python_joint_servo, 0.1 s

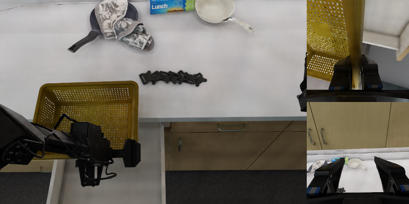R joints 1 -55 68 0 -16 0, 293 -294 463, 100 -1 4, -1 -100 -1, 67. L joints -38 16 54 55 35 -4, 241 228 103, 25 40 -88, -96 -1 -28, 11. Camera -15 15 845, 50 1 -87, -1 -100 -2
right.servo_j([0.025, -0.969, 1.190, 0.003, -0.274, -0.002])
right.gripper.move(0.067)
left.servo_j([-0.671, 0.283, 0.936, 0.967, 0.618, -0.066])
left.gripper.move(0.011)

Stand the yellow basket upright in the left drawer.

left.servo_j([-0.826, 0.291, 1.016, 0.943, 0.619, -0.212])
left.gripper.move(0.000)
